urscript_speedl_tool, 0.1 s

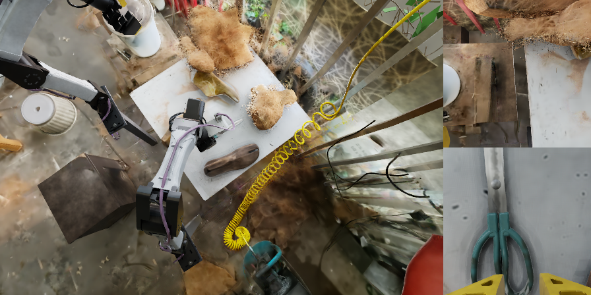R -48 839 195, 30 95 8, 51 -9 -85, 21. L -280 591 528, 40 87 27, 55 1 -83, 94. Camera 912, 0 98 19, 100 0 0

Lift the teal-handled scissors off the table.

speedl(in_tool([-0.053, 0.031, 0.055, 0.02, -0.05, 0.07]), a=5) # right
rq_move(218) # right
speedl(in_tool([0.000, 0.000, 0.000, 0.00, 0.00, 0.00]), a=5) # left
rq_move(0) # left
